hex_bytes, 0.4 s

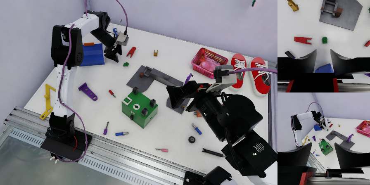R 136 477 319, -38 8 92, 87 38 32, 88. L -99 745 690, 67 73 -17, -28 3 -96, 51. Camera 800, 1 85 53, 100 -1 0

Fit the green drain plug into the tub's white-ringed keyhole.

80080080080080080000081E8428A08237AE78E6EC
